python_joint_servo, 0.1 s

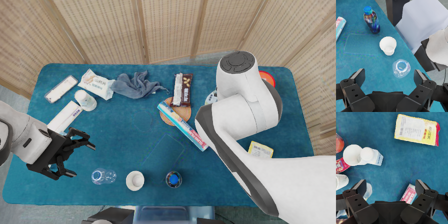R joints -3 -2 15 -132 -18 124 77, 485 -198 220, -2 -28 -96, -99 15 -2, 85. L joints 14 -31 9 -153 -18 100 99, 276 277 267, -19 -48 -86, -90 43 -4, 85. Camera 244 13 849, 36 3 -93, 11 -99 1
right.servo_j([-0.047, -0.029, 0.260, -2.303, -0.322, 2.167, 1.344])
right.gripper.move(0.085)
left.servo_j([0.246, -0.543, 0.166, -2.674, -0.309, 1.740, 1.727])
left.gripper.move(0.085)

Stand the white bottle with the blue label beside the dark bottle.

right.servo_j([-0.072, 0.050, 0.231, -2.228, -0.356, 2.153, 1.304])
left.servo_j([0.255, -0.536, 0.149, -2.636, -0.276, 1.707, 1.683])
